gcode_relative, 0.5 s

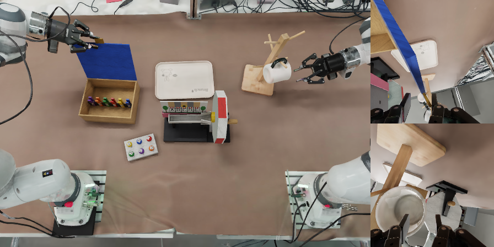R 481 -464 175, -17 92 -35, -91 -29 -30, 40. L 578 414 287, 5 -84 -54, 98 -7 20, 32. Camera -43 27 1046, 32 1 -95, 0 -100 -1

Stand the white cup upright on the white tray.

T1 G91 G1 X-5.4 Y24.7 Z-11.4 A0.0 B0.0 C0.0 S39.8
T2 G91 G1 X0.5 Y-2.1 Z1.3 A-0.3 B0.0 C0.1 S32.3
